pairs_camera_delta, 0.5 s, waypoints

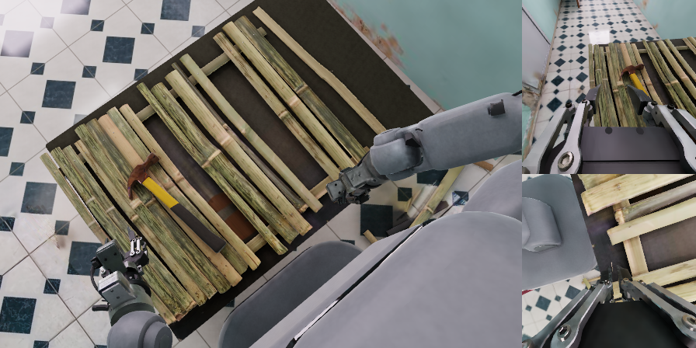R 198 64 1154, -23 35 91, -48 -85 21, 12. L -310 135 971, -38 -48 79, 87 -48 12, 50. Camera 1157, 0 -24 -97

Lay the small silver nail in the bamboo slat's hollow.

R: position x=+1 y=+7 z=+12 rotation rx=+0.0 ry=+0.0 rz=+0.1 grip=-1 | L: rotation rx=+0.0 ry=+0.0 rz=-0.1 grip=+1
